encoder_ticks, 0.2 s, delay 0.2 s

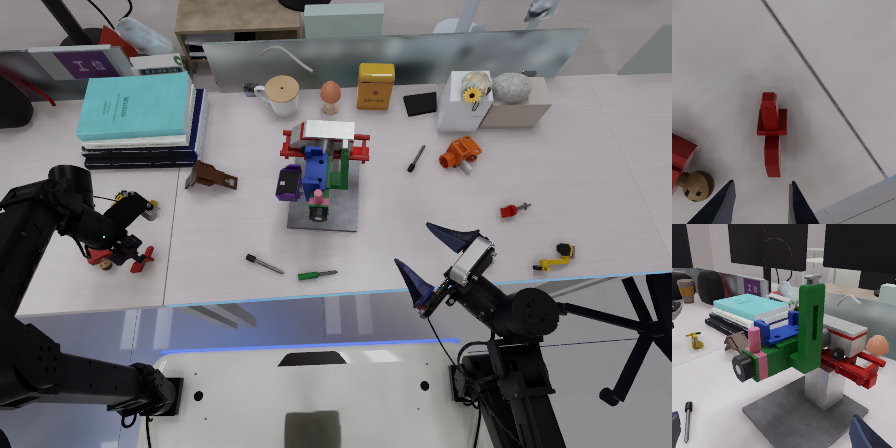R joints 5 22 16 8 -42 3, 220 -178 246, 71 71 1, 71 -71 -3, 86. L joints 19 94 70 -62 0 52, 286 393 85, 3 1 -100, -58 -81 -2, 28. Camera 32 -29 793, 39 -3 -92, -4 -100 1
2105,2296,2230,2140,1568,2083,86,2266,3122,2841,1337,2053,2639,28

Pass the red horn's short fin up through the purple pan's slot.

2105,2296,2230,2140,1568,2083,87,2273,3134,2861,1289,2025,2622,26
